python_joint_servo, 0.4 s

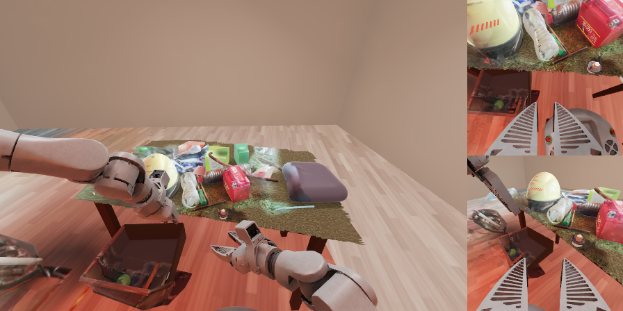R joints -91 -20 -25 -136 0 -51 13, 290 55 85, 62 56 -55, 67 -74 0, 66. L joints -50 68 148 -129 -127 16 45, 349 240 123, 42 -4 -91, -10 -99 0, 29. Base. Camera -113 25 660, 86 -1 -51, -1 -100 0
right.servo_j([-1.594, -0.345, -0.433, -2.378, 0.007, -0.887, 0.235])
right.gripper.move(0.066)
left.servo_j([-0.873, 1.195, 2.584, -2.250, -2.214, 0.278, 0.793])
left.gripper.move(0.029)
base.move(0.000, 0.000, 0.000)

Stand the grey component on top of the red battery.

left.gripper.move(0.030)
base.move(0.020, -0.003, 0.000)
